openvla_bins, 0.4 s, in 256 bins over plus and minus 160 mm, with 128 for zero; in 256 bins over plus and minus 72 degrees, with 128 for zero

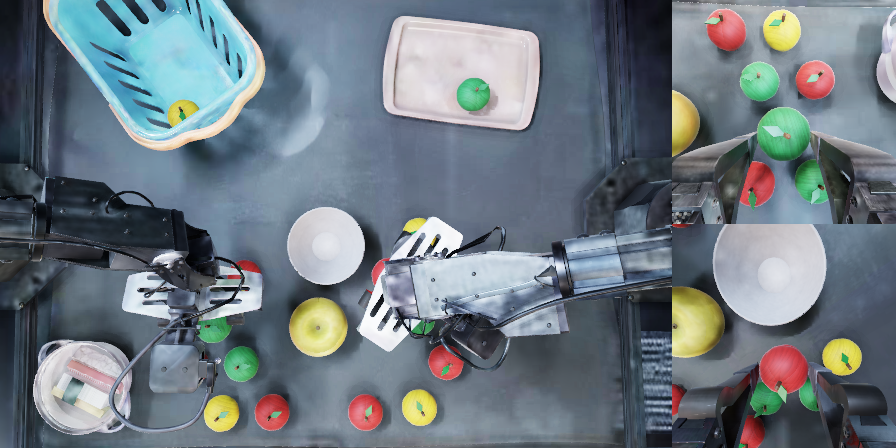R 73 68 637, -4 7 100, 56 -82 8, 46. L -159 124 640, -2 52 85, -100 1 -3, 45. Camera 719, 0 -7 -100

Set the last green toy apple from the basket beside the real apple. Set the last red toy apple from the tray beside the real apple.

127 128 128 128 128 128 125 128 128 128 128 128 128 123
